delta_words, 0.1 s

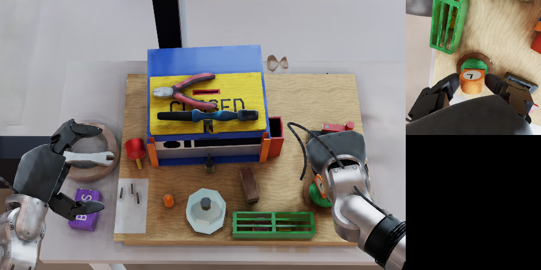R 192 823 321, 10 98 -15, -30 17 94, 37, tips -12 54 128, -13 99 125, -47 34 57. L -166 744 317, 89 41 20, -3 -38 92, 95, tips 36 23 118, 36 134 125, 51 33 44. Camera 892, -1 89 45, 100 1 0

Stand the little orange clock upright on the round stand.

R up 1 ccw 11 close 37i500500500
